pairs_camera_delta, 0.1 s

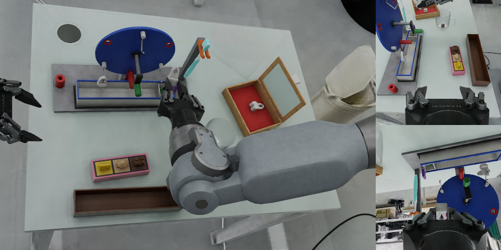R -33 -91 834, -19 -62 76, -92 -16 -36, 22. L -290 -6 751, 37 29 88, 17 91 -37, 72. Camera 880, 31 -42 -86

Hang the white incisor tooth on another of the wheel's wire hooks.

R: position x=-41 y=-12 z=-26 rotation rx=+10.2 ry=+1.4 rz=-4.9 grip=-14 | L: position x=+0 y=+0 z=+0
